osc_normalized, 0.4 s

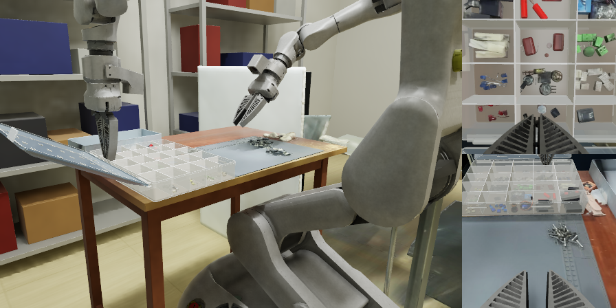R 526 -33 91, 0 71 -70, 100 0 0, 22. L 554 380 43, 0 1 -100, -100 -2 0, 3. Camera -235 683 260, 72 -64 -26, -66 -75 1

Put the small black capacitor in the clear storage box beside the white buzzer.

[0.000, 0.000, 0.000, 0.000, 0.000, 0.000, 0.61, -0.011, 0.001, -0.054, 0.000, 0.004, 0.001, 1.00]
